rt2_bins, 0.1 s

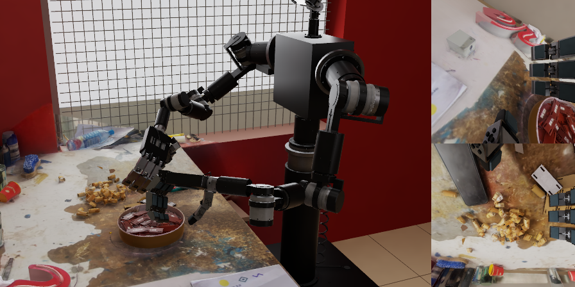R 564 -139 92, 35 -57 -75, -84 -55 3, 114, tips -112 -40 144, -161 -173 131, -136 -196 131, -109 -214 123. L 580 375 150, 25 32 -92, 96 -21 19, 58, tips -112 60 134, -120 128 137, -94 145 136, -70 163 128. Camera 938 1678 887, -32 -88 -34, -94 34 0

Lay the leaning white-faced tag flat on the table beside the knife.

0 126 128 125 128 128 128 0 128 128 128 128 128 128 128 128 128 128 128 128 128 128 128 128 128 128 127 128 128 128 128 128 128 128 128 128 128 128 128
